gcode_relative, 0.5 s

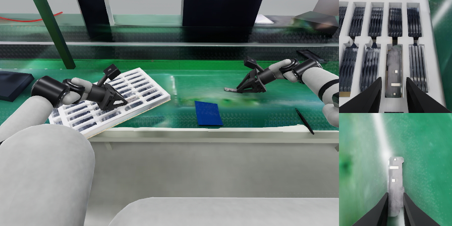R 644 -246 13, 17 68 -71, 97 -24 0, 18. L 538 233 39, 44 -61 -66, -81 -58 0, 31. Base. Camera 64 59 457, 70 0 -72, 0 -100 1

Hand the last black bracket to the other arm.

T1 G91 G1 X-6.4 Y13.0 Z16.7 A0.2 B1.0 C1.6 S13.9
T2 G91 G1 X7.8 Y-9.0 Z25.4 A0.5 B-1.0 C-1.0 S32.2
